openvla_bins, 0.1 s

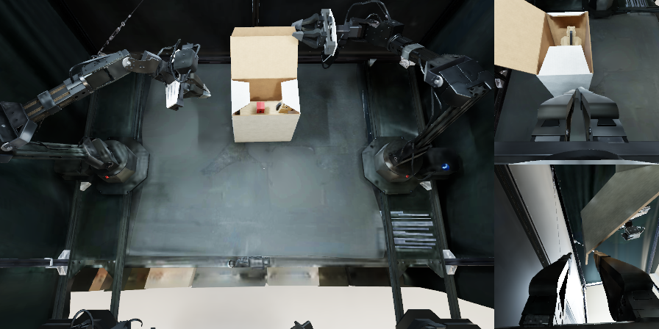R 140 -388 887, -100 1 0, 1 89 -46, 28. L -114 -197 841, 74 19 65, 0 96 -28, 0. Camera 1022, 0 -30 -95

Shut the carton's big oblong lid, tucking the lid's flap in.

128 128 128 128 128 128 0 128 128 128 128 128 128 0
